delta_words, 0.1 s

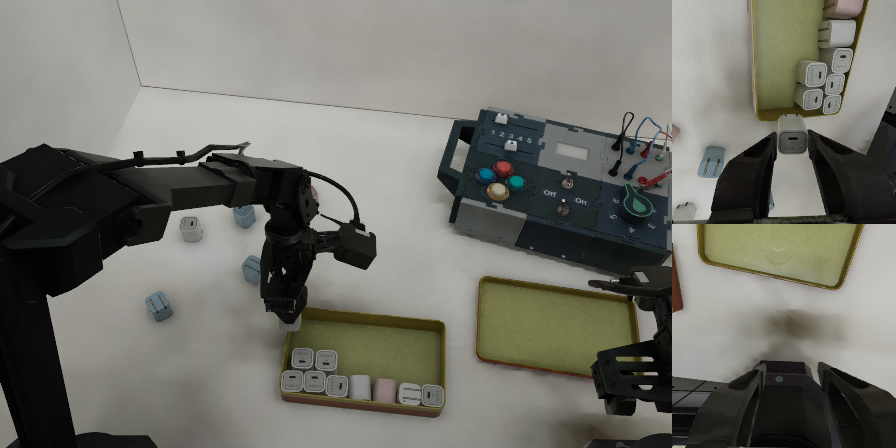R 342 677 215, 0 100 0, 100 0 1, 52. L -66 728 365, -3 96 -28, -4 -28 -96, 29. Camera 820, 0 82 57, 100 0 0

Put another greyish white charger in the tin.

R right 0 close 1 L right 36 up 1 near 12 tipnear 2 cw 1 tipright 1 close 15
